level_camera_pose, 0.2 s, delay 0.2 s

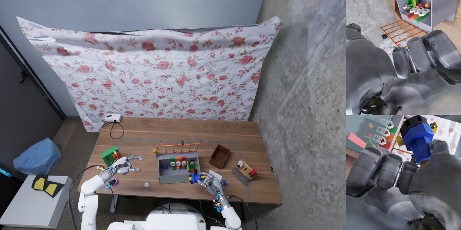R 146 1076 412, -94 2 33, -32 -33 -89, 33, tips -53 -139 234, -51 -183 235, -22 -137 133, -3 -139 130, 16 -145 125. L -209 970 447, 93 33 -13, -3 43 90, 74, tips -85 122 221, -86 209 221, -35 144 124, -15 144 123, 4 153 118. Camera 1332, -1 76 65, 100 2 0
R536769353406502533468467411033t500500500i500500500m500500500r500500500l500500500 L448742362593533487497543590074t500500500i500500500m500500500r500500500l500500500

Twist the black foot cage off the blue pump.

R528762356404485522483471406000 L460737364592536482499546589077
